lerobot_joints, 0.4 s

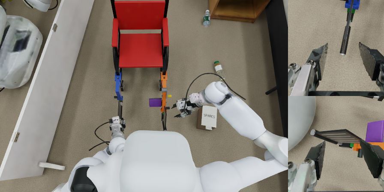R joints -5 24 -33 109 20 -17 -72, 350 -134 374, -13 54 -83, 96 26 2, 51. L joints 83 -58 1 -128 -50 23 -65, 330 206 234, 67 18 -72, 26 -97 -1, 49. Camera 45 21 1440, 35 2 -94, 6 -100 0
{"right_j1.pos": -4.9, "right_j2.pos": 24.5, "right_j3.pos": -33.4, "right_j4.pos": 109.2, "right_j5.pos": 20.4, "right_j6.pos": -16.9, "right_j7.pos": -71.7, "right_grip.pos": 50, "left_j1.pos": 83.1, "left_j2.pos": -57.9, "left_j3.pos": 1.2, "left_j4.pos": -128.0, "left_j5.pos": -49.9, "left_j6.pos": 23.2, "left_j7.pos": -64.5, "left_grip.pos": 49}

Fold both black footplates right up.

{"right_j1.pos": -4.6, "right_j2.pos": 13.8, "right_j3.pos": -30.7, "right_j4.pos": 109.3, "right_j5.pos": 24.9, "right_j6.pos": -9.4, "right_j7.pos": -76.5, "right_grip.pos": 79, "left_j1.pos": 90.2, "left_j2.pos": -47.3, "left_j3.pos": -11.5, "left_j4.pos": -131.0, "left_j5.pos": -58.4, "left_j6.pos": 20.4, "left_j7.pos": -57.6, "left_grip.pos": 80}
